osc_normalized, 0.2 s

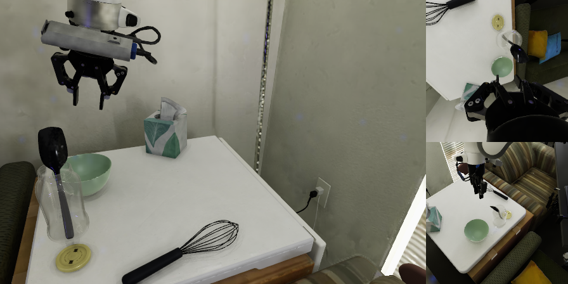R 668 190 282, -5 27 -96, -69 68 22, 49. Camera 328 -347 492, 75 48 -45, 55 -83 4

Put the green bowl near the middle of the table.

[0.150, 0.059, -0.289, 0.029, -0.026, 0.088, -0.05]
